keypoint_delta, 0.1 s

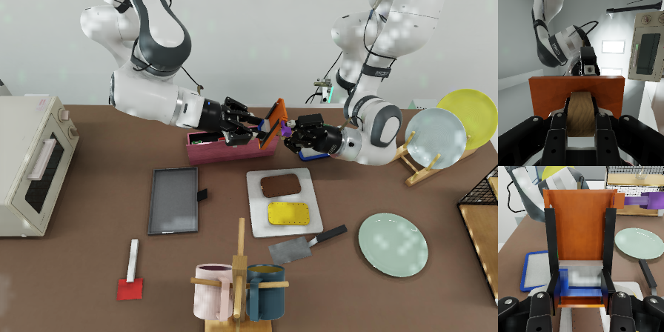R 42 628 578, 91 40 9, 10 1 -100, 41. L 94 633 582, -92 -38 -10, -37 93 -4, 25. Camera 894, 2 81 59, 100 -3 0

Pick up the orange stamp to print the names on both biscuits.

R491514505507495456499493535 L500500500509477501491523499
